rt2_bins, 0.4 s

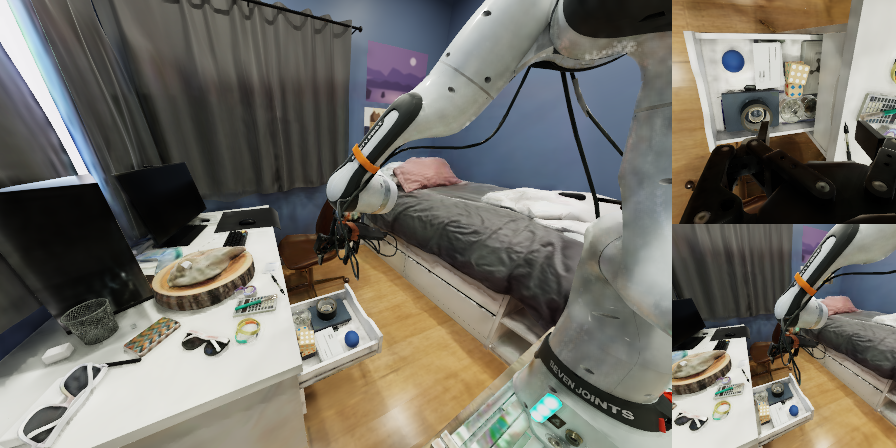R 492 257 150, 7 26 -96, 6 96 26, 88. Camera 1 476 523, 83 -40 -39, -44 -90 -1

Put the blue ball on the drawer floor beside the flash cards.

0 129 132 148 133 127 128 1
